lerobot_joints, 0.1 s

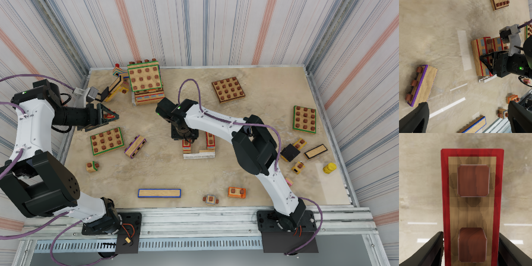R joints 52 131 110 -59 13 49, 331 48 47, 27 -1 -96, 1 -100 1, 43. L joints 22 88 78 -76 48 22, 302 295 217, 34 -66 -67, -15 -74 65, 69. Camera -113 -6 845, 49 0 -87, -2 -100 -1
{"right_j1.pos": 51.9, "right_j2.pos": 131.2, "right_j3.pos": 109.7, "right_j4.pos": -59.1, "right_j5.pos": 12.5, "right_j6.pos": 49.2, "right_grip.pos": 47, "left_j1.pos": 22.4, "left_j2.pos": 88.0, "left_j3.pos": 78.3, "left_j4.pos": -76.2, "left_j5.pos": 48.2, "left_j6.pos": 22.1, "left_grip.pos": 76}

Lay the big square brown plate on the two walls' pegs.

{"right_j1.pos": 52.3, "right_j2.pos": 129.5, "right_j3.pos": 113.3, "right_j4.pos": -66.8, "right_j5.pos": 11.9, "right_j6.pos": 48.9, "right_grip.pos": 48, "left_j1.pos": 22.4, "left_j2.pos": 88.0, "left_j3.pos": 78.3, "left_j4.pos": -76.2, "left_j5.pos": 48.2, "left_j6.pos": 22.1, "left_grip.pos": 77}
